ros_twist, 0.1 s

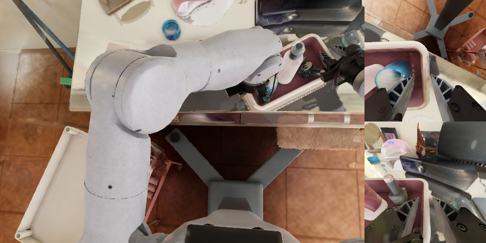R 503 -248 57, 73 39 -56, 47 -88 0, 28. L 395 -34 47, 0 1 -100, -46 89 1, 33. Camera 146 -3 877, 18 19 -97, 5 -98 -18

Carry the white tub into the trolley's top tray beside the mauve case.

right_twist: {linear: {x: 0.001, y: 0.002, z: -0.014}, angular: {x: 0.00, y: 0.00, z: 0.00}}
right_gripper: {position: 0.026}
left_twist: {linear: {x: -0.001, y: -0.002, z: -0.012}, angular: {x: 0.00, y: 0.00, z: 0.00}}
left_gripper: {position: 0.031}
